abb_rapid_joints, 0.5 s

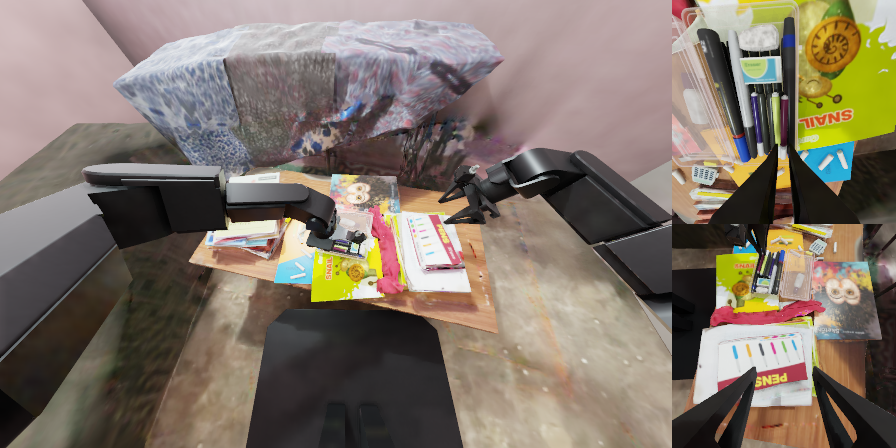R joints -30 46 30 -84 -61 71 64, 497 -239 167, 3 58 -81, 100 -6 0, 63. L joints 60 -26 -98 92 48 -30 -67, 454 74 57, 0 -1 -100, -97 26 -1, 12. Torso joints 200. Base. Camera 217 23 572, 51 4 -86, 2 -100 -4
T_ROB_R: MoveAbsJ [-30.1,46.4,30.1,-83.5,-61.3,71.3,63.6], vmax, fine, tool0;
T_ROB_R: g_MoveTo 63.0;
T_ROB_L: MoveAbsJ [59.6,-26.4,-98.1,91.7,48.3,-30.3,-66.7], vmax, fine, tool0;
T_ROB_L: g_MoveTo 12.0;
Set_torso [200.0];
Set_base [0.0,0.0,0.0];

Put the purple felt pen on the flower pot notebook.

T_ROB_R: g_MoveTo 62.7;
T_ROB_L: MoveAbsJ [59.1,-26.1,-98.4,90.6,47.5,-30.6,-65.9], vmax, fine, tool0;
